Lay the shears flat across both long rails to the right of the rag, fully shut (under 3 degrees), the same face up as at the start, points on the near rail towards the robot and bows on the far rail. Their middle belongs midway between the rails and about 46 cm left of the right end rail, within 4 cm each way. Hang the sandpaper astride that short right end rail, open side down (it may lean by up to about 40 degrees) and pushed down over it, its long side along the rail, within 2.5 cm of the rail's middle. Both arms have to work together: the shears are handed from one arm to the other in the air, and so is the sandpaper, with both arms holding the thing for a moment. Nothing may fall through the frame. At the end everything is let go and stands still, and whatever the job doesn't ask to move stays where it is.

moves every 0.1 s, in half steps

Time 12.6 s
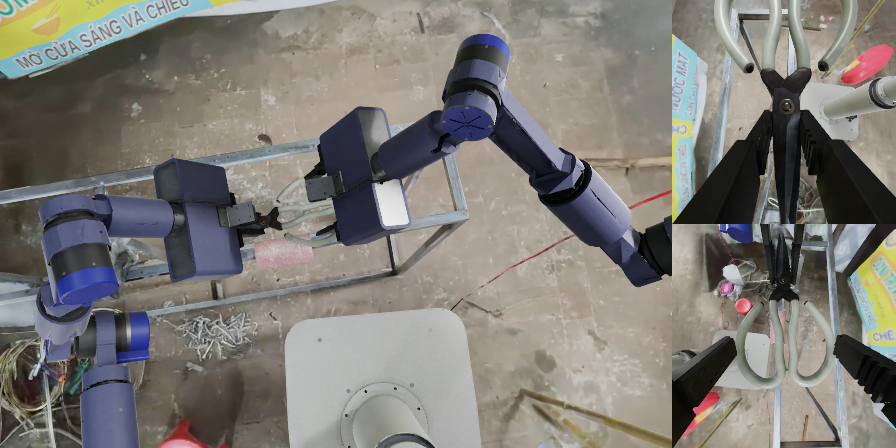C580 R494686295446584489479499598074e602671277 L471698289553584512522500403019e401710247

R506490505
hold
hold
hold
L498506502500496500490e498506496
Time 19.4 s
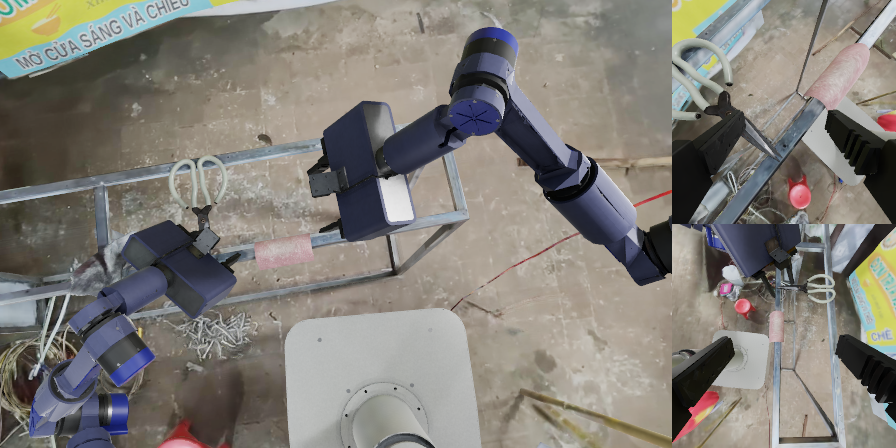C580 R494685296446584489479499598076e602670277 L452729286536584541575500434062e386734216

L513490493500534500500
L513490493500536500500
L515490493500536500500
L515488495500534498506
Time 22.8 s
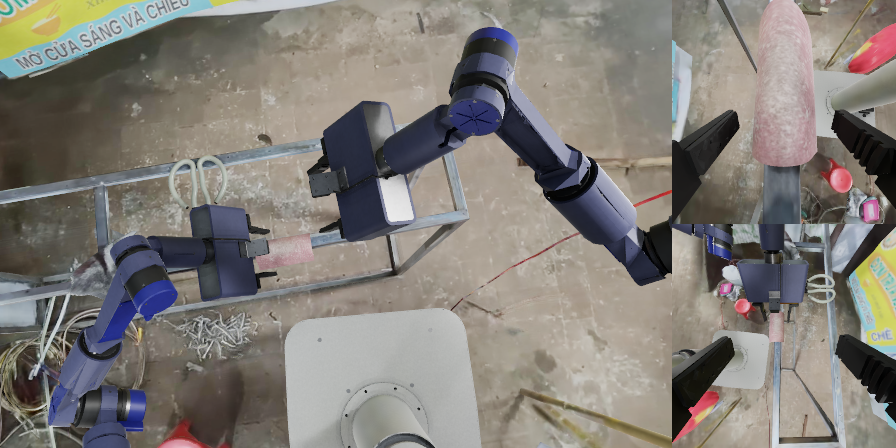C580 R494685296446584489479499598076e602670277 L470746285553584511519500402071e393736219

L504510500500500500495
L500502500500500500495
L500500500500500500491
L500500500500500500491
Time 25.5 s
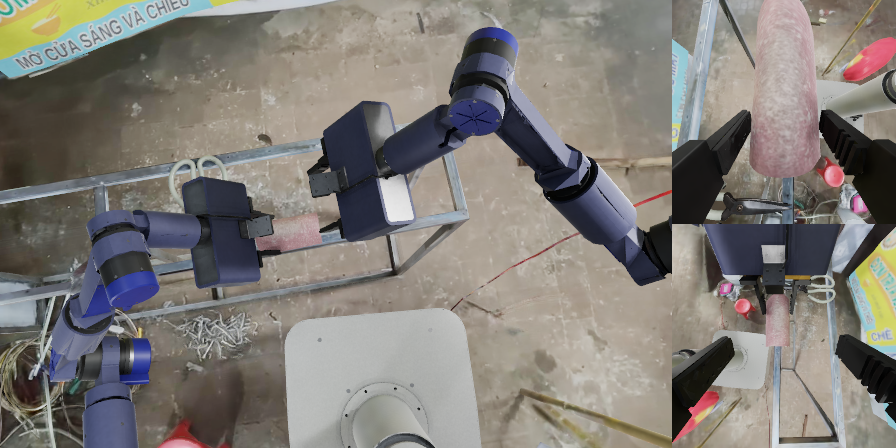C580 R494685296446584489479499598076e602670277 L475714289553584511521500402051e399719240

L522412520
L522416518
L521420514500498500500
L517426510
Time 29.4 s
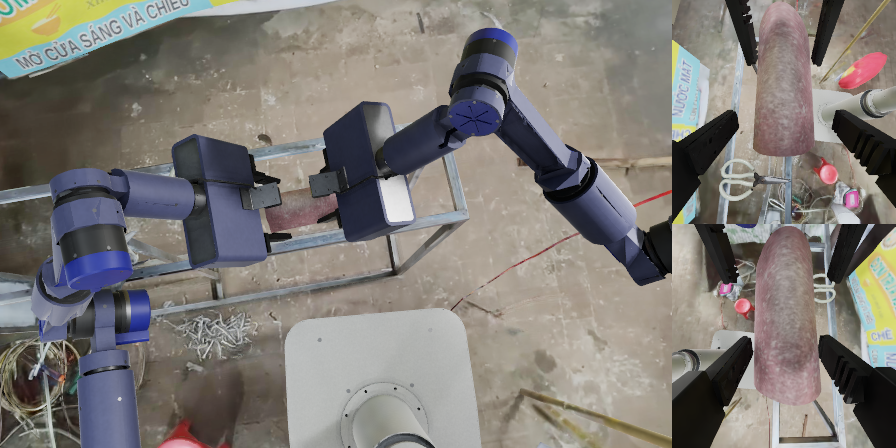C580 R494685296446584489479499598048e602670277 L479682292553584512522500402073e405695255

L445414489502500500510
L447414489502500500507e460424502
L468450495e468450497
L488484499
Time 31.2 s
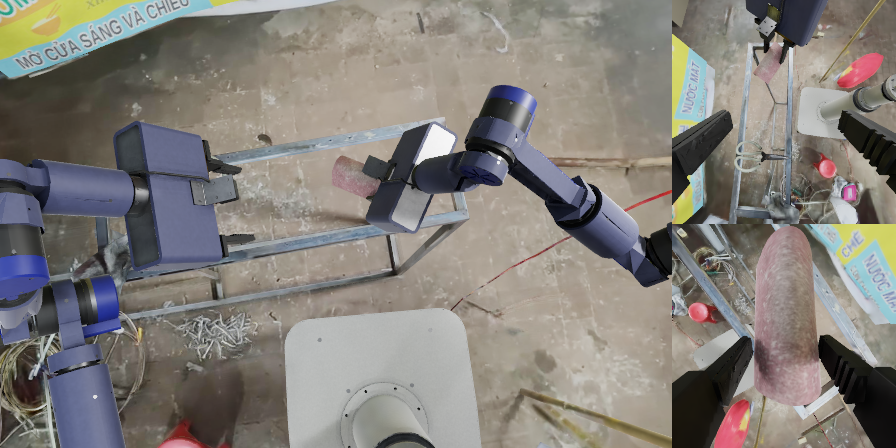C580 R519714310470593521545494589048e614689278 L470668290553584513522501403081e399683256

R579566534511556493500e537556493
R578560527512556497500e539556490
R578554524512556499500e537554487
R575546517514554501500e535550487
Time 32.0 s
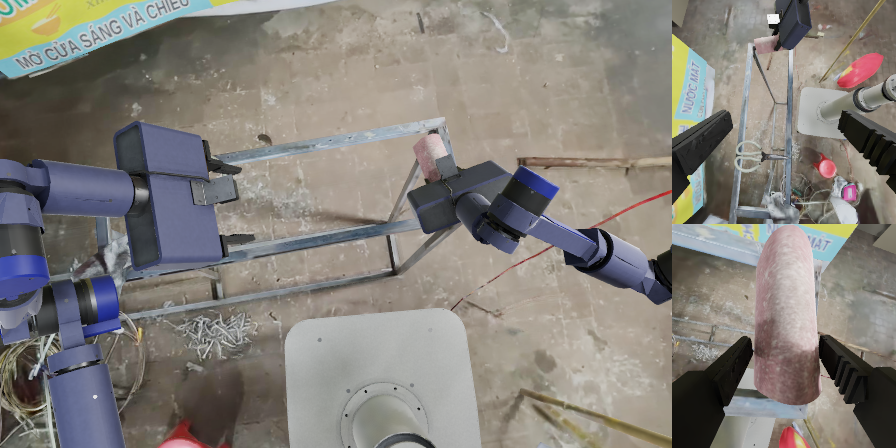C580 R548731318495586551594486532048e628709273 L470668290553584513522501403081e399683256

R538516500511526507500e521526488
R528510499508520505500e515518491
R516506500504510502500e509510495
R506502501e504504498
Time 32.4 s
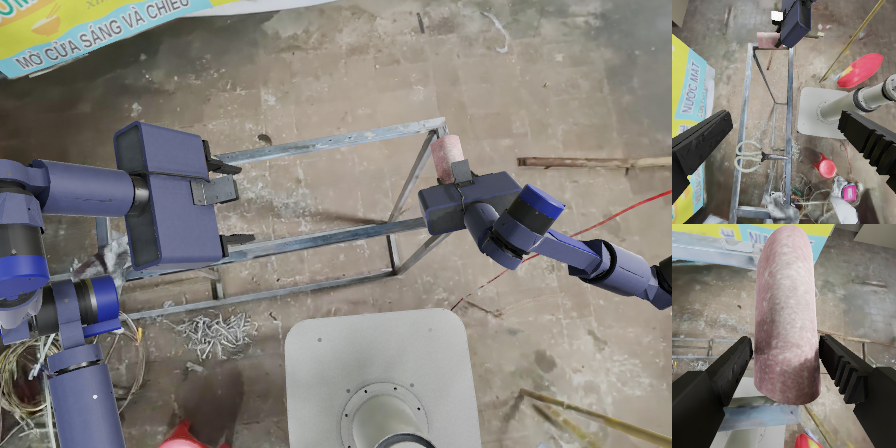C580 R553733318499583556597488520048e631712272 L470668290553584513522501403081e399683256

hold
hold
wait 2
R502510502
R504520502
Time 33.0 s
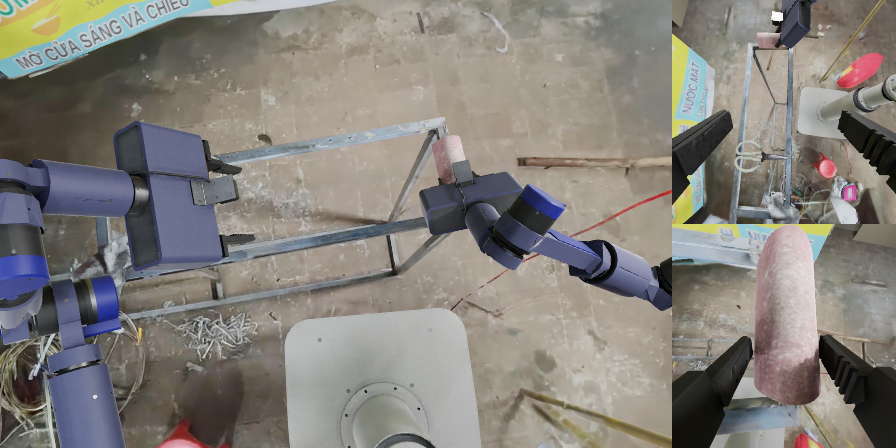C580 R554735318499583556597487520048e632713271 L470668290553584513522501403081e399683256

R504522502
R504518502
R502516502
R502516502
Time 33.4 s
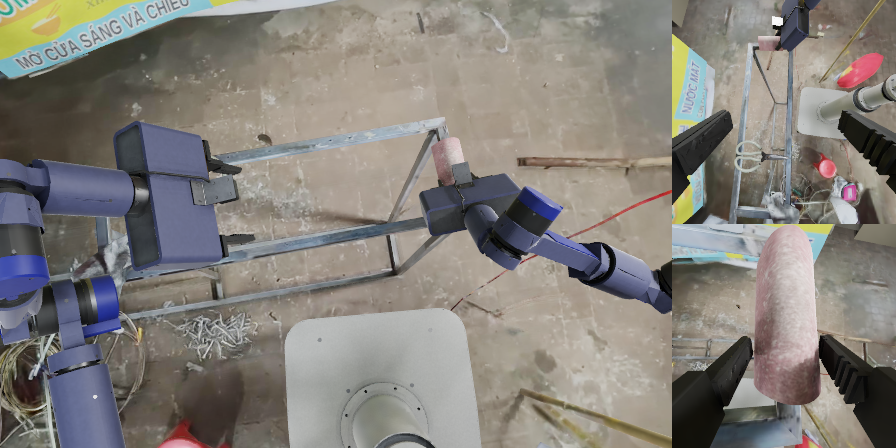C580 R554738319499583556597488520048e633715270 L470668290553584513522501403081e399683256

R502514502
R502512502
R502512502
R502512500
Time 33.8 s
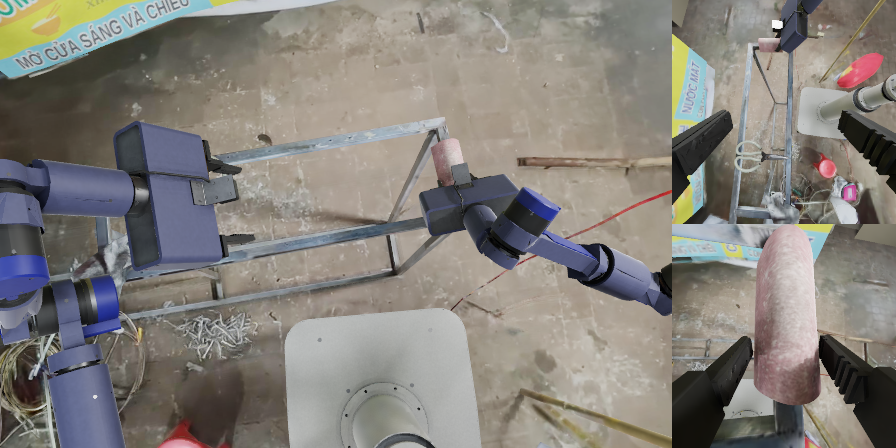C580 R554741319499583556597488520048e634716270 L470668290553584513522501403081e399683256

R502508500
R500506500
R500508500
R500508500
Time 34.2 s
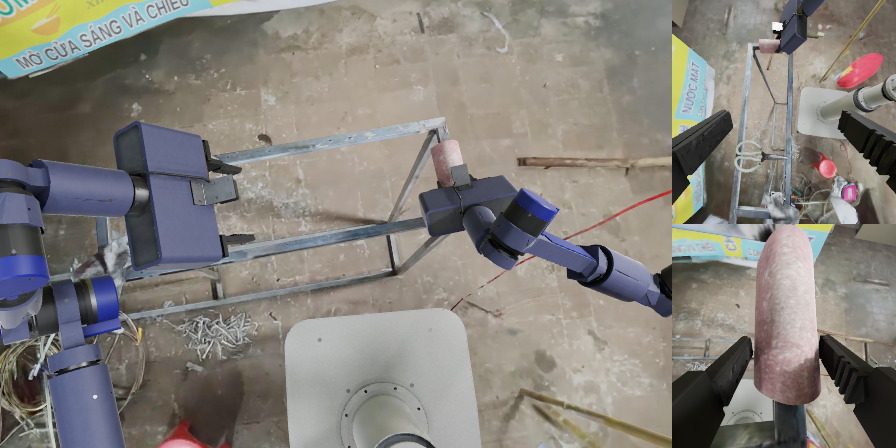C580 R555743319499583556597488520048e634717269 L470668290553584513522501403081e399683256

R500506500
R500506500
R500506500
R500506500
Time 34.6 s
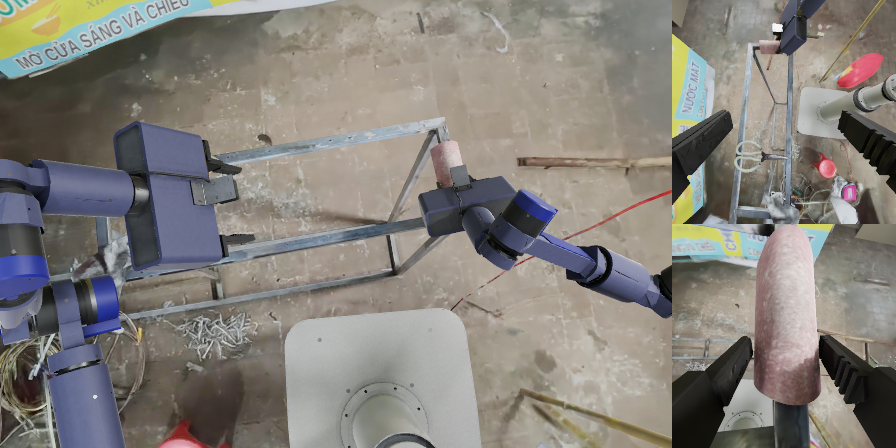C580 R555744319499583556597488520048e635717269 L470668290553584513522501403081e399683256

R500506500
R500506500
R500504500
R500504500
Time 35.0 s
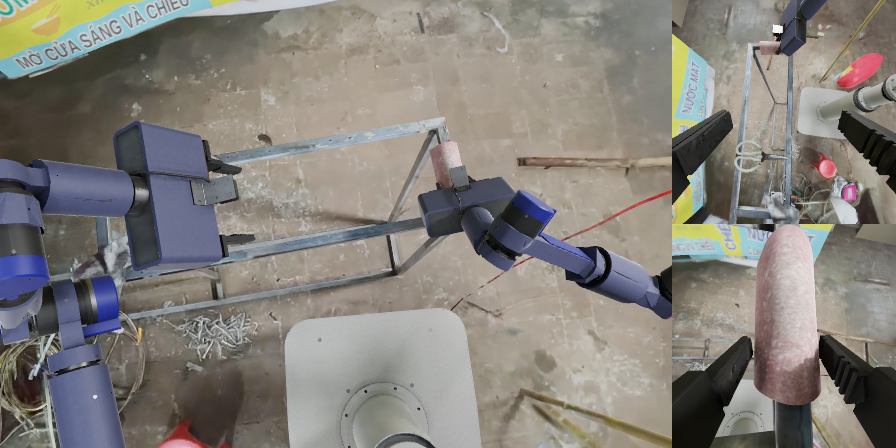C580 R555745319499583556597488520048e635718269 L470668290553584513522501403081e399683256

R500504500
R502506500
R502506500
R500504500
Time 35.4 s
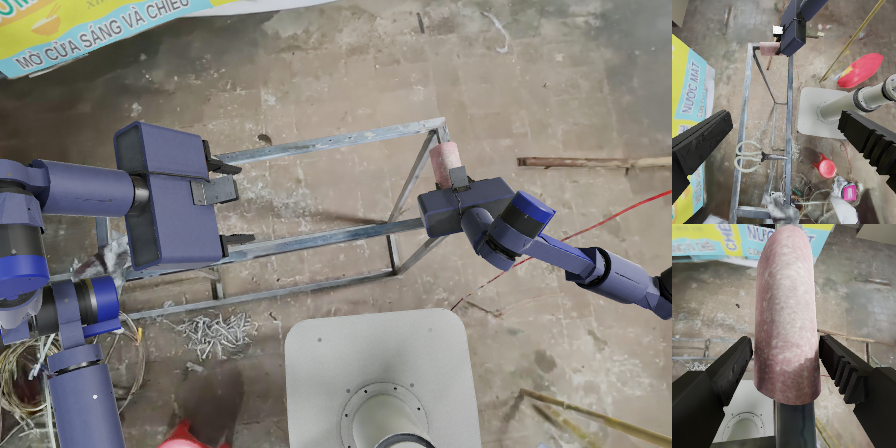C580 R554745319499583556597488520048e635718268 L470668290553584513522501403081e399683256

hold
hold
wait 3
R500502500500500500524
R500502500500500500524
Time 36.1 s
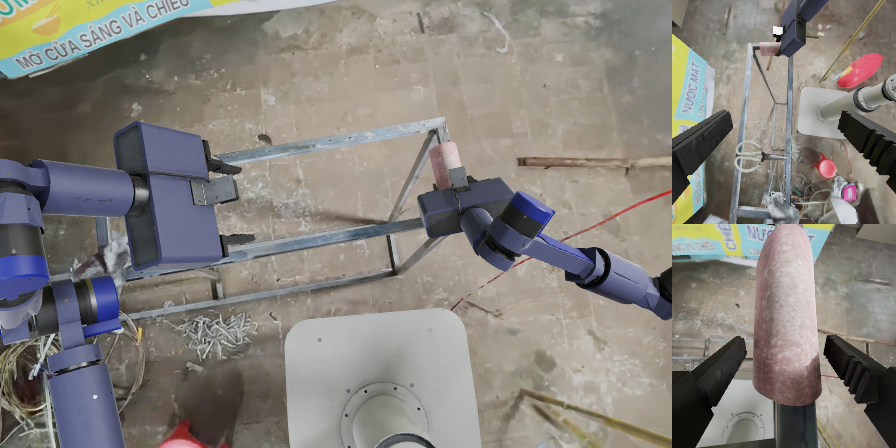C580 R554746319499583556597488520065e635718268 L470668290553584513522501403081e399683256

R500502500500500500514
hold
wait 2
R499472486
R501444472
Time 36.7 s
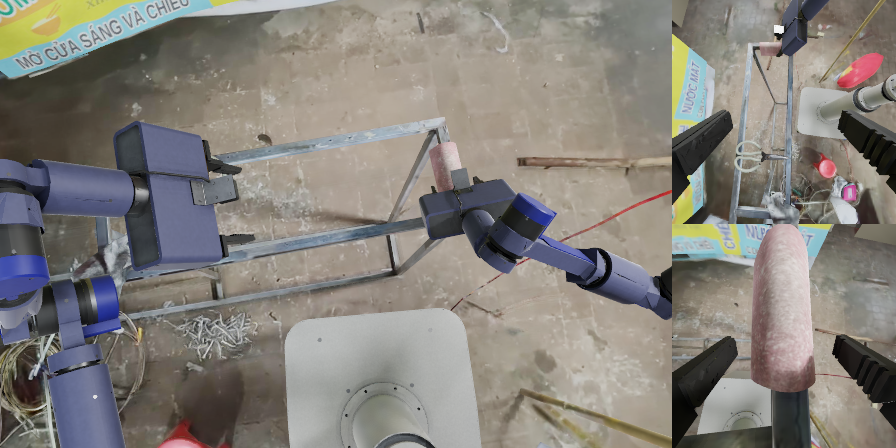C580 R555743317500583556597487520071e635717269 L470668290553584513522501403081e399683256

R499434466500500500507
R499436466500500500507
R499434466500500500507
R499434466
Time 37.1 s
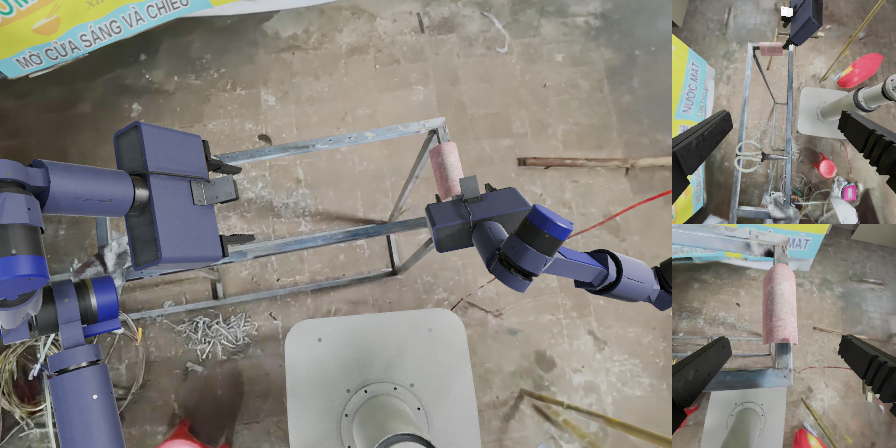C580 R556730310500583556597487519081e631712272 L470668290553584513522501403081e399683256

R498462480
R499490494e501488506
Re506492505
hold
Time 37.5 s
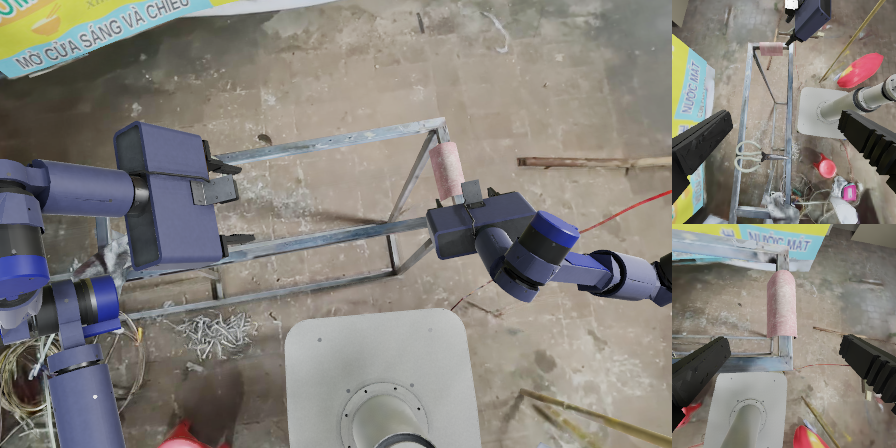C580 R555726308500583556597487519082e630710273 L470668290553584513522501403081e399683256

hold
hold
hold
hold
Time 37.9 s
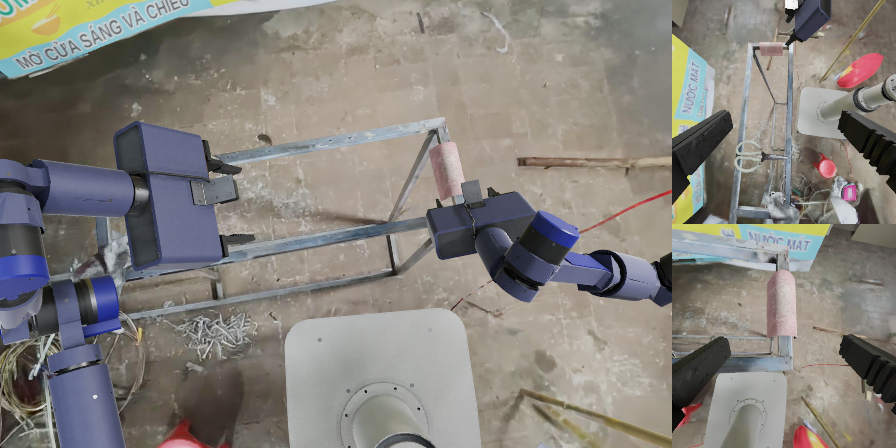C580 R555726308500583556597487519082e630710273 L470668290553584513522501403081e399683256

hold
hold
hold
hold
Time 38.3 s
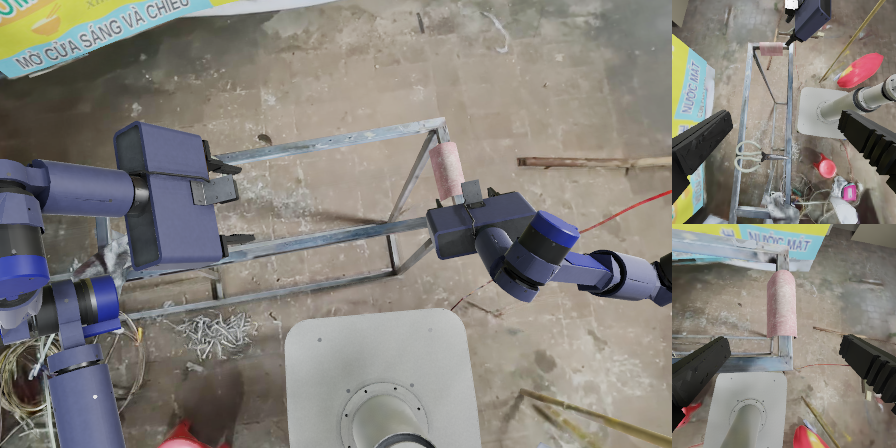C580 R555726308500583556597487519082e630710273 L470668290553584513522501403081e399683256

hold
hold
hold
hold
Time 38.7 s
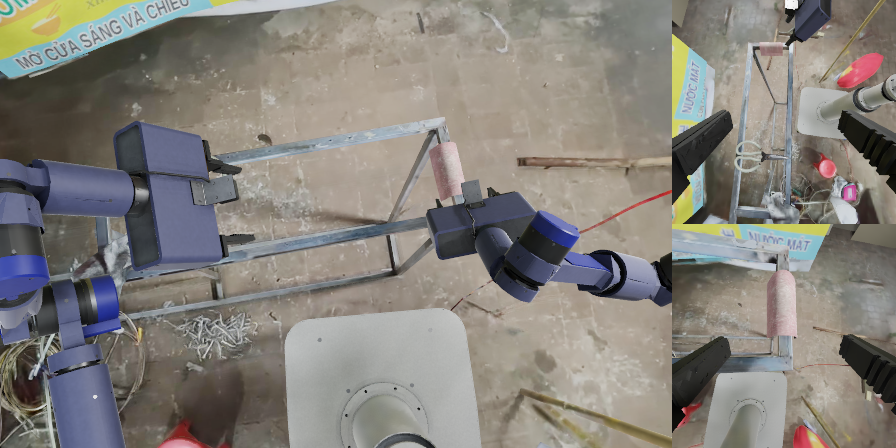C580 R555726308500583556597487519082e630710273 L470668290553584513522501403081e399683256

done
